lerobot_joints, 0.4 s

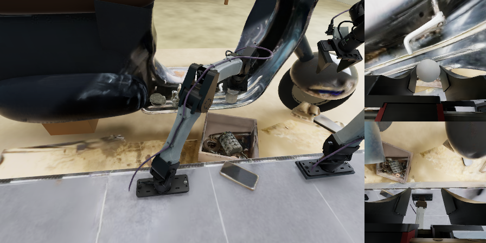R joints -11 86 110 -88 -5 -9, 275 -382 238, 45 0 -89, -1 -100 0, 87. L joints -49 126 118 -45 -20 -26, 391 -41 76, 63 -19 -75, -27 -96 2, 59. Camera -323 303 593, 71 -9 -70, -12 -99 0
{"right_j1.pos": -10.6, "right_j2.pos": 86.0, "right_j3.pos": 110.0, "right_j4.pos": -87.7, "right_j5.pos": -4.8, "right_j6.pos": -8.8, "right_grip.pos": 100, "left_j1.pos": -48.7, "left_j2.pos": 126.2, "left_j3.pos": 118.3, "left_j4.pos": -45.5, "left_j5.pos": -20.5, "left_j6.pos": -26.4, "left_grip.pos": 68}

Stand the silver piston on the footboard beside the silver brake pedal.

{"right_j1.pos": -10.6, "right_j2.pos": 86.0, "right_j3.pos": 110.0, "right_j4.pos": -87.7, "right_j5.pos": -4.8, "right_j6.pos": -8.8, "right_grip.pos": 100, "left_j1.pos": -48.7, "left_j2.pos": 127.5, "left_j3.pos": 116.2, "left_j4.pos": -40.5, "left_j5.pos": -18.5, "left_j6.pos": -25.4, "left_grip.pos": 21}
